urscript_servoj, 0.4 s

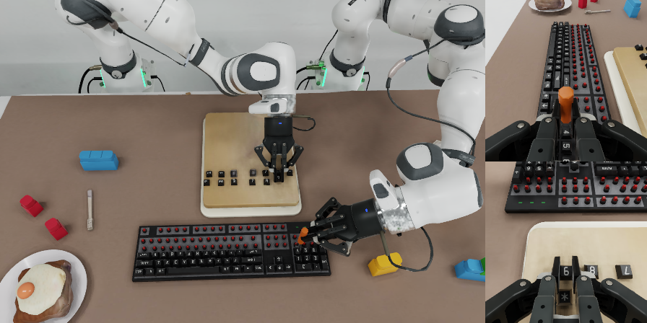R joints 8 41 53 -106 -99 119 114, 521 103 53, 74 -1 -67, -1 -100 0, 16. L joints 38 78 -80 -83 21 127 75, 719 140 120, 0 -84 -54, -100 0 0, 14. Camera 1059 -31 876, -58 4 -81, 4 100 2
servoj([0.1381, 0.7221, 0.9163, -1.8514, -1.7202, 2.0816, 1.9919]) # right
rq_move(208) # right
servoj([0.6642, 1.3617, -1.3974, -1.4523, 0.3670, 2.2250, 1.3022]) # left
rq_move(216) # left

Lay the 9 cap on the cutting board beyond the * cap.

servoj([0.1420, 0.7319, 0.9158, -1.8415, -1.7173, 2.0802, 1.9880]) # right
rq_move(237) # right
rq_move(255) # left
